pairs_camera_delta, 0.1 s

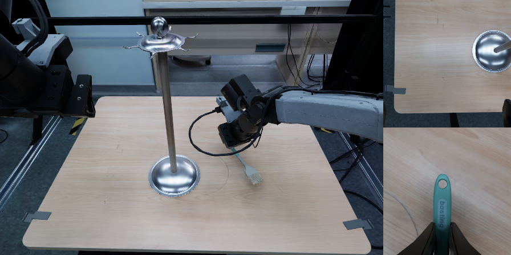R 109 39 708, -21 35 91, 90 -29 32, 13. L -223 -29 408, 3 33 94, 100 1 -3, 98. Camera 557, -2 -74 -67

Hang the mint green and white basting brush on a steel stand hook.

R: position x=-10 y=-41 z=-50 rotation rx=+8.9 ry=-7.2 rz=+2.9 grip=-7 | L: position x=+0 y=+0 z=+0
